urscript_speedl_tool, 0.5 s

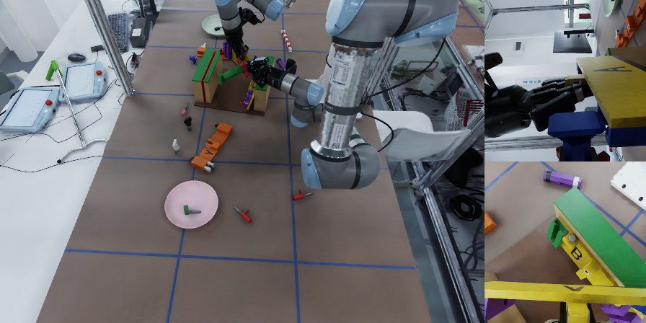R -11 800 1128, 20 97 16, 61 0 -79, 21. L 20 768 1021, -82 0 57, -2 100 -4, 26. Camera 1026, 0 82 58, 100 0 0

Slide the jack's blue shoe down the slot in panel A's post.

speedl(in_tool([0.000, 0.000, 0.000, 0.00, 0.00, 0.00]), a=5) # right
rq_move(254) # right
speedl(in_tool([-0.001, -0.003, 0.001, 0.02, 0.00, 0.00]), a=5) # left
rq_move(254) # left
